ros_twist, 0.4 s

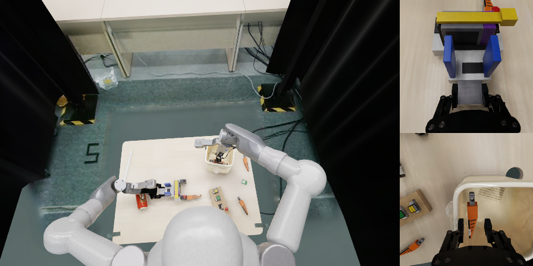R 481 -106 178, 4 17 -98, 98 -21 0, 32. L 351 212 27, 1 -77 -63, -100 -1 1, 36. Camera 48 -8 1299, 46 -1 -89, -6 -100 -2

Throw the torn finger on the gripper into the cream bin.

right_twist: {linear: {x: 0.000, y: 0.000, z: 0.000}, angular: {x: 0.00, y: 0.00, z: 0.00}}
right_gripper: {position: 0.036}
left_twist: {linear: {x: 0.000, y: 0.000, z: 0.000}, angular: {x: 0.00, y: 0.00, z: 0.00}}
left_gripper: {position: 0.000}
